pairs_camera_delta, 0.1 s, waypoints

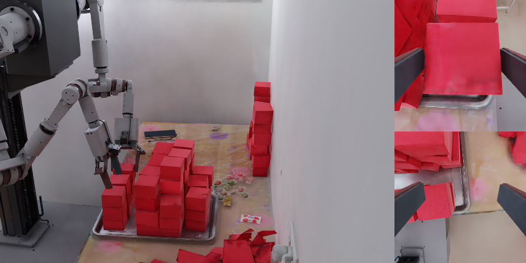R -255 154 1562, 25 90 36, -21 42 -89, 78. L -257 140 1787, -2 97 -25, -100 -1 4, 77. Camera 990, 0 -91 -41

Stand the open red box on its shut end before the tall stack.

R: position x=+0 y=+0 z=+0 rotation rx=+0.0 ry=+0.0 rz=+0.1 | L: position x=+0 y=-86 z=+10 rotation rx=+0.4 ry=+0.0 rz=+0.1 grip=+1
